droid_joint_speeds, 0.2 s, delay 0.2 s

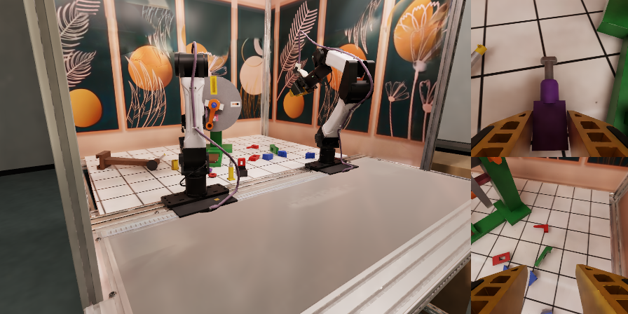R joints -26 48 66 -64 -31 -28, 223 -323 293, 76 19 -62, 24 -97 0, 46. L joints -26 95 38 11 -11 -12, 367 163 42, 70 -13 -71, -17 -99 1, 30. Camera -667 608 328, 80 -54 -26, -55 -83 0

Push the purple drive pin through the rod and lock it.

[0.00, 0.00, 0.00, 0.00, 0.00, 0.00, 0.50, -0.10, -0.38, 0.28, -0.61, 0.45, 0.41, 0.79]
